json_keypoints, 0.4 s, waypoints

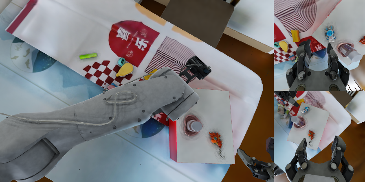R 528 -276 222, 50 53 -68, 73 -68 0, 87. L 576 -26 154, 31 -17 -94, -33 -94 6, 49. Camera 395 42 754, 20 11 -97, 50 -87 0
{"right": {"points": [467.9, -339.6, 303.8, 488.8, -239.1, 221.8, 566.7, -312.0, 221.8]}, "left": {"points": [538.7, -5.4, 266.8, 564.5, -58.0, 156.6, 586.9, 6.8, 152.3]}}

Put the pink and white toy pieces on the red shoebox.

{"right": {"points": [467.9, -339.5, 303.8, 488.8, -239.0, 221.9, 566.8, -311.9, 221.9]}, "left": {"points": [514.9, 123.7, 221.4, 524.4, 80.0, 104.7, 548.4, 145.5, 103.0]}}
